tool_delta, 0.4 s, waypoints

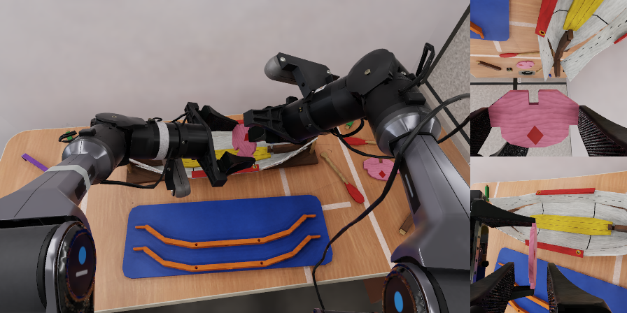R 46 435 340, -56 77 29, 82 49 29, 30. L 6 473 349, 82 48 31, -34 -2 94, 79. Camera 646, 0 83 56, 100 0 0

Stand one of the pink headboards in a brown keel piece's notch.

R500500500500500500499 L501499503500500498487
